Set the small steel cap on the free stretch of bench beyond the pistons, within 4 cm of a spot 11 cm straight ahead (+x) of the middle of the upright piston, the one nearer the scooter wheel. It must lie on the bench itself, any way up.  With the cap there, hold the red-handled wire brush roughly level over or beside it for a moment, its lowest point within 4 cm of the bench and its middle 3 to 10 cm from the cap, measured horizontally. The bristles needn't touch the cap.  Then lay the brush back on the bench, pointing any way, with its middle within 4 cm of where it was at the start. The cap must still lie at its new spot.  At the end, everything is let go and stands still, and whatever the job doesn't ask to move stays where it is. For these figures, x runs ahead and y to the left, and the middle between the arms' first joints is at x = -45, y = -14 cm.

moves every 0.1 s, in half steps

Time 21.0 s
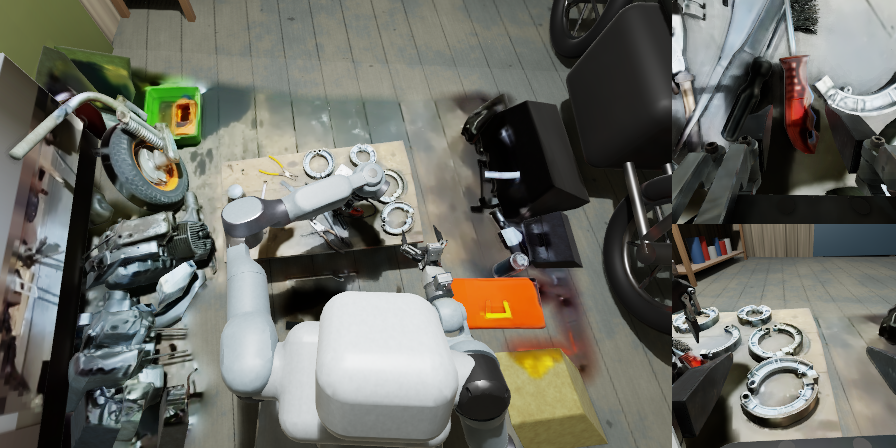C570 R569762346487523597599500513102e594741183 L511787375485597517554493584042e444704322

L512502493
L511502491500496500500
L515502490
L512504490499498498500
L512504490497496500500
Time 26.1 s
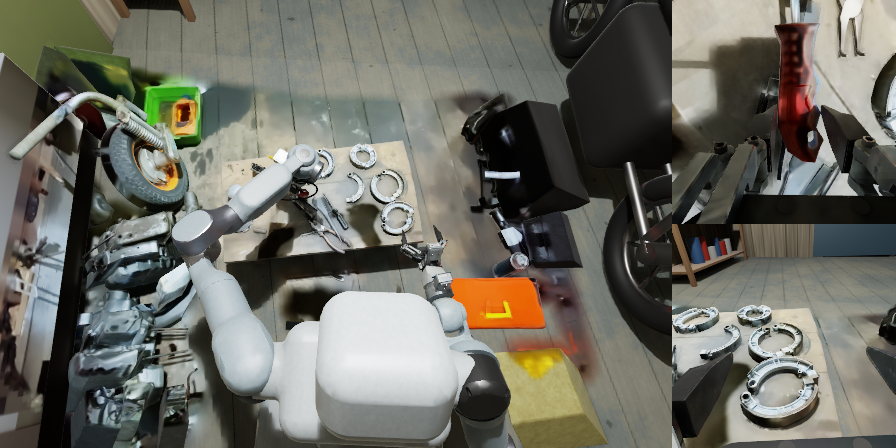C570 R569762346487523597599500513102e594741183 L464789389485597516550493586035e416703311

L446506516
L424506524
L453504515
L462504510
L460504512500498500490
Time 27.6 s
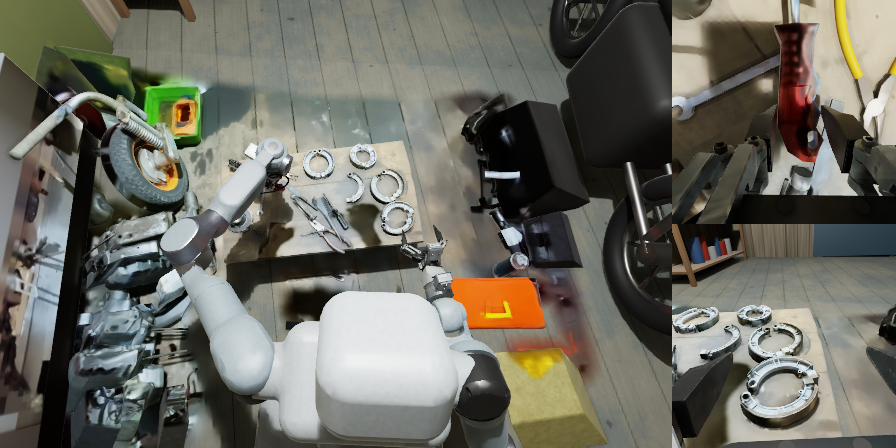C570 R569762346487523597599500513102e594741183 L441792396484598516549494587035e411705306

L488498505
L494498502
hold
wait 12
L521496493
L544494487
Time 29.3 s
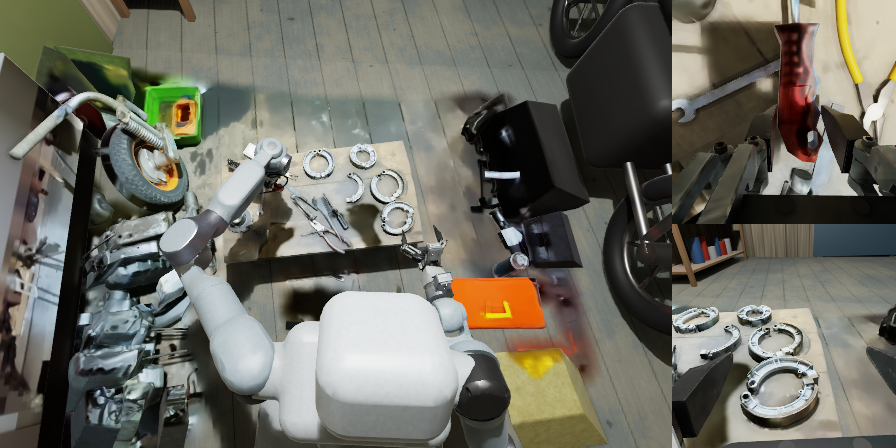C570 R569762346487523597599500513102e594741183 L441792396484597516548493588035e411705306

L567490481
L575490478
L570490478
L568492478
L570492478500504500490
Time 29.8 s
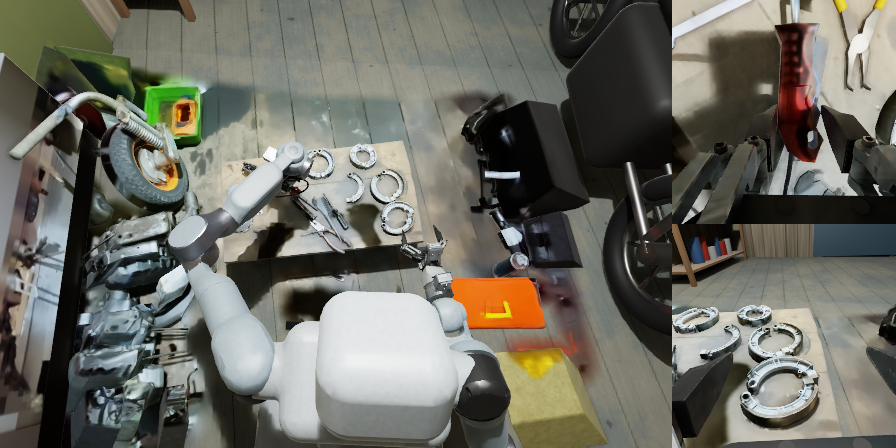C570 R569762346487523597599500513102e594741183 L458789391485598516548493587035e415706309

L573494476
L573494476
L573496476
L573496476500504500490
L573496476
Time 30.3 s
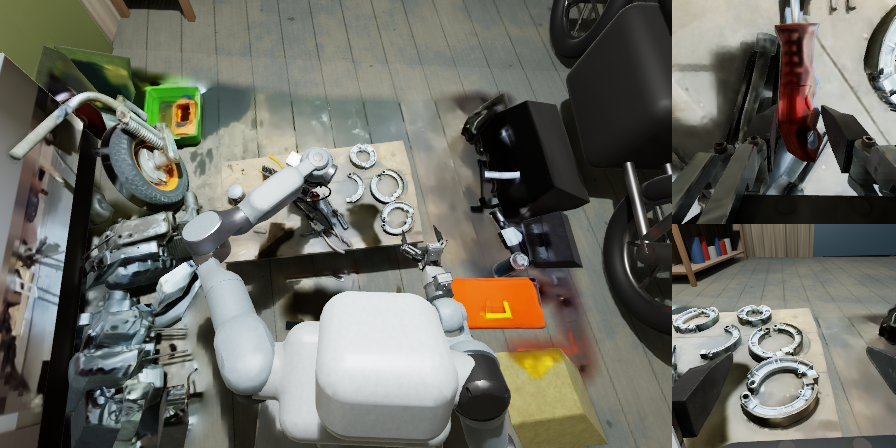C570 R569762346487523597599500513102e594741183 L476788386485598517549493587035e422707313

L573498476
L573498476
L571500476498504501490e539488522
L571500476e539486522
L569500480
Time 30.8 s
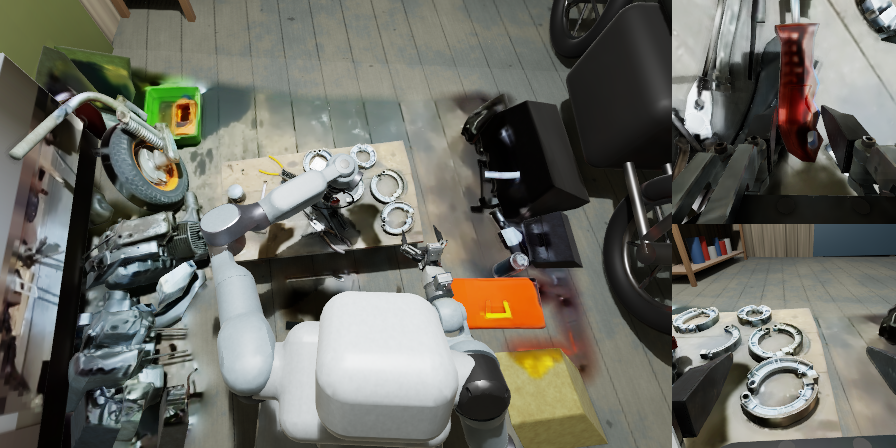C570 R569762346487523597599500513102e594741183 L494787380486598516551493586035e432707318

L569502477
L568502475500502500490
L565500478
L560508479
L553516482498502501490
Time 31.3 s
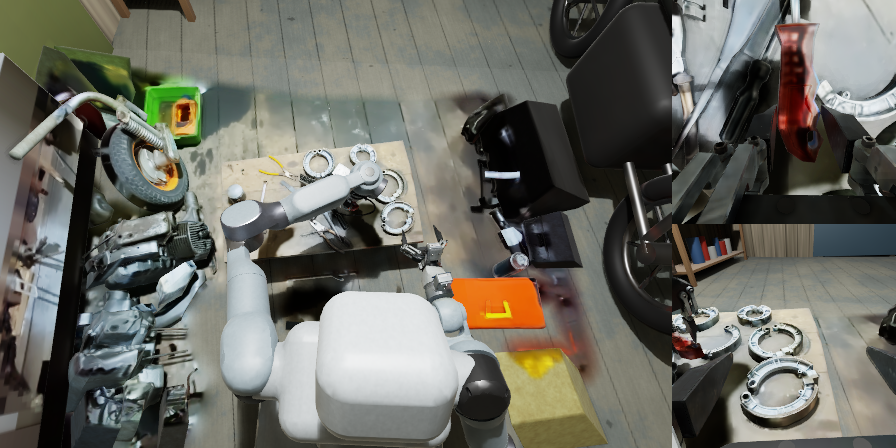C570 R569762346487523597599500513102e594741183 L511788375486598517552493585035e443708321

L531514487e528494508
L512524493e513498503
L503528500
L503532495
L503526495
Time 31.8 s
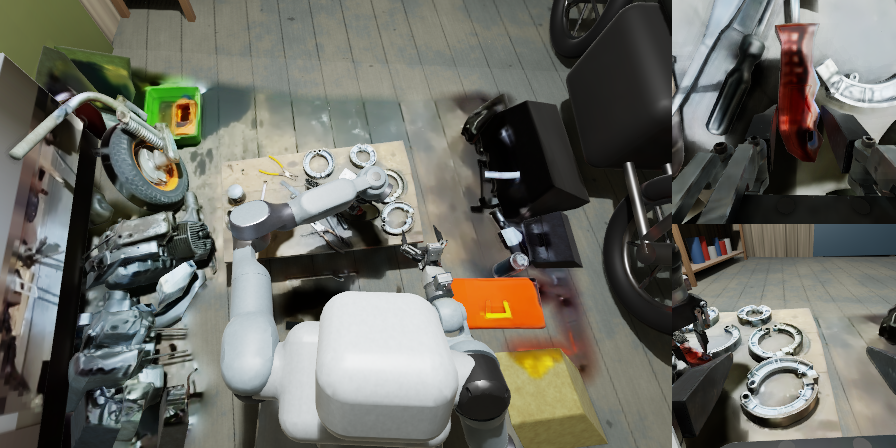C570 R569762346487523597599500513102e594741183 L514793374486598516552493585035e447709321

L503520497
L503518497
L500520497
L500518497
L500518497
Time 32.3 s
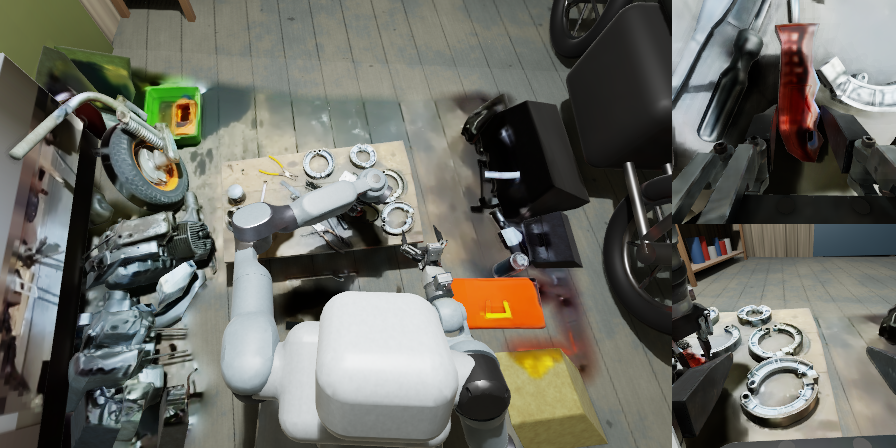C570 R569762346487523597599500513102e594741183 L514797374486598516552493585035e448711321

L502516496
L502510496
L502504496
L503502497
L503502497
L503502497
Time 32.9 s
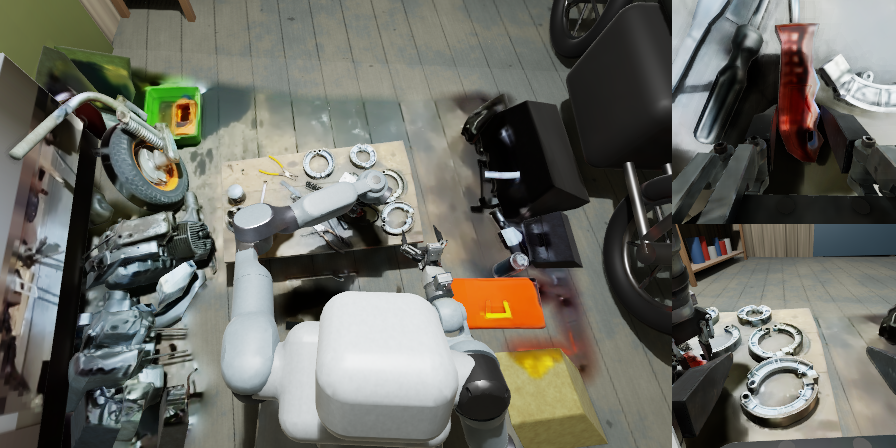C570 R569762346487523597599500513102e594741183 L515799374486598516552493585035e448711320

L500502497
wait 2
L500502497500502500514
L500504497503504500508
L502482496502502499506
L505462491
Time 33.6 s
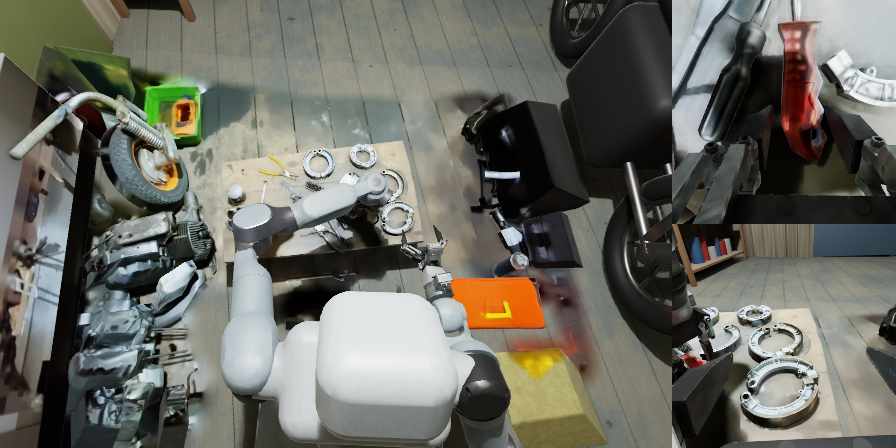C570 R569762346487523597599500513102e594741183 L515797373486598517553493584043e447710321

L504432489
L500418484
L497430487
L494448489
L491476492
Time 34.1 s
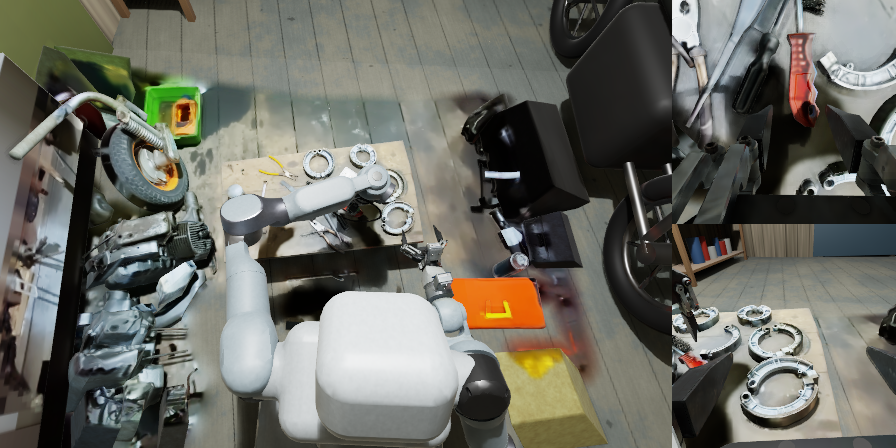C570 R569762346487523597599500513102e594741183 L514782370487598517553492584043e443701323

L496490498
hold
hold
hold
hold
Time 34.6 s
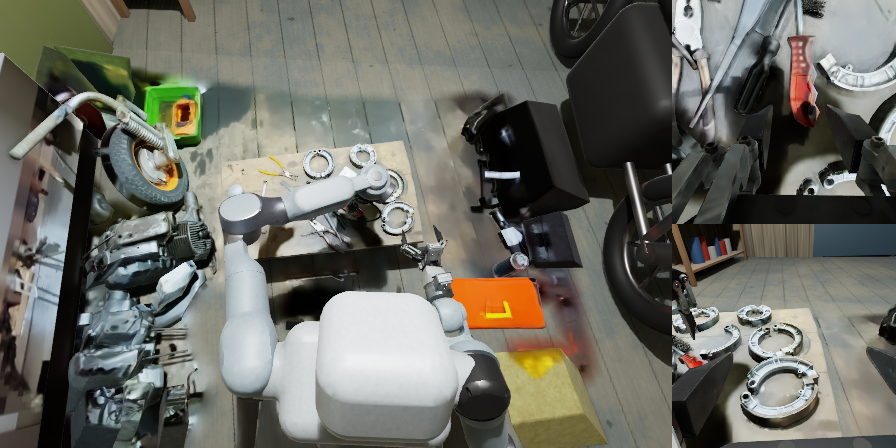C570 R569762346487523597599500513102e594741183 L514782369487598517553492584043e443700323

hold
hold
hold
hold
hold
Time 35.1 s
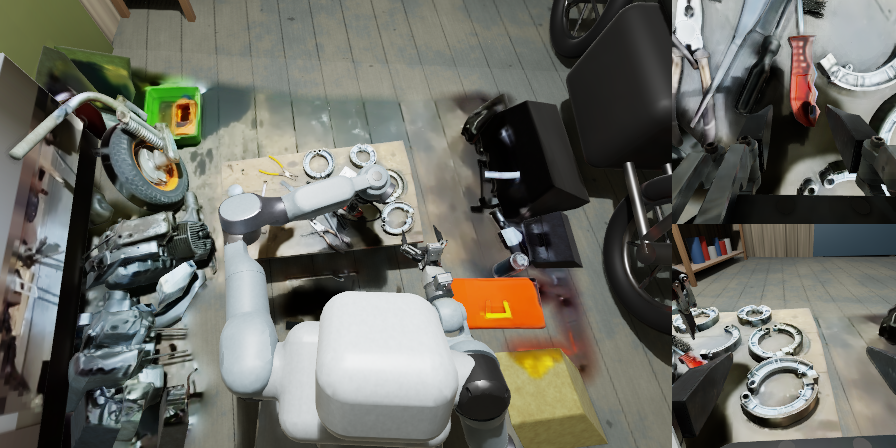C570 R569762346487523597599500513102e594741183 L514781369487598517553492584043e443700323

hold
hold
hold
hold
